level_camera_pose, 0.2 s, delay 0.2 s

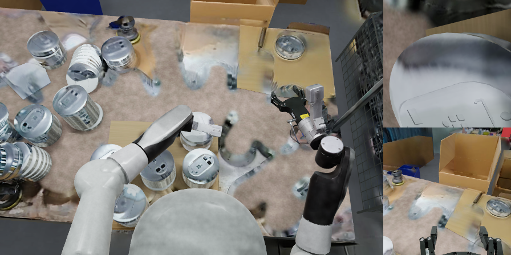R 325 891 509, -28 29 92, 95 -3 30, 69. L -29 1174 511, -3 94 34, -17 33 -93, 0. Camera 1204, 2 92 40, 100 -2 0
R581723377472529592595497530069 L493793378497594534483533407000

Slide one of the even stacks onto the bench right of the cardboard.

L487789378501594533483532407000
